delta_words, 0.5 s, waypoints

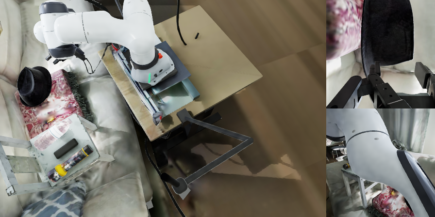R -684 1150 809, -76 34 -55, -28 -94 -20, 54. Camera 1358, 0 92 39, 100 0 0

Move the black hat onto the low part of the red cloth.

R left 8 down 22 away 8 cw 1 close 1
